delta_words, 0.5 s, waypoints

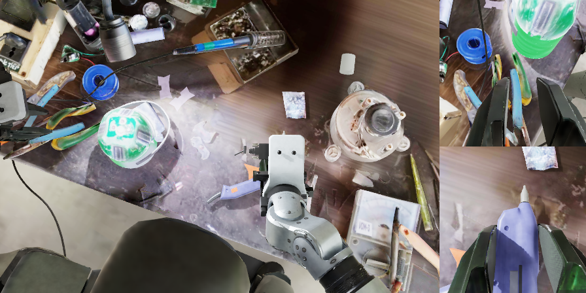R 95 996 133, 2 77 64, 100 0 -4, 33. L -256 910 174, 71 70 9, 18 -6 -98, 23. Camera 1017, 0 99 15, 100 0 0

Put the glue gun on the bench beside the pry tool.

R right 1 down 2 away 1 tipaway 0 close 33 L right 4 up 10 away 2 tipaway 1 cw 1 tipright 2 close 1
